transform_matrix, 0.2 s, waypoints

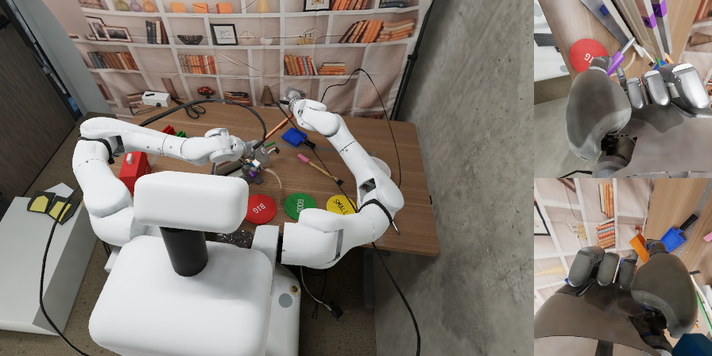R 695 -173 293, 64 -52 -56, -72 -66 -21, 18, tips -61 -152 229, -58 -179 229, -31 -148 132, -10 -150 128, 9 -157 121. L 409 -13 219, 22 45 -87, 75 -65 -15, 12, tips -54 160 214, -57 185 217, -28 156 122, -8 158 118, 12 163 109. Camera -287 -155 1106, 61 7 -79, 11 -99 0
right matrix: 0.264 -0.718 0.644 0.695 -0.539 -0.664 -0.519 -0.173 0.800 -0.210 -0.562 0.293; gripper: 0.018; thumb: -0.061 -0.152 0.229; index: -0.058 -0.179 0.229; middle: -0.031 -0.148 0.132; ring: -0.010 -0.150 0.128; little: 0.009 -0.157 0.121
left matrix: 0.629 0.746 0.218 0.409 0.613 -0.649 0.452 -0.013 0.478 -0.151 -0.865 0.219; gripper: 0.012; thumb: -0.054 0.160 0.214; index: -0.057 0.185 0.217; middle: -0.028 0.156 0.122; ring: -0.008 0.158 0.118; little: 0.012 0.163 0.109

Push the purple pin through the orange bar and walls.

right matrix: 0.263 -0.718 0.644 0.695 -0.539 -0.663 -0.520 -0.173 0.800 -0.210 -0.562 0.294; gripper: 0.000; index: -0.058 -0.178 0.229
left matrix: 0.629 0.746 0.220 0.414 0.613 -0.649 0.450 -0.009 0.478 -0.148 -0.866 0.218; gripper: 0.000; index: -0.056 0.185 0.217
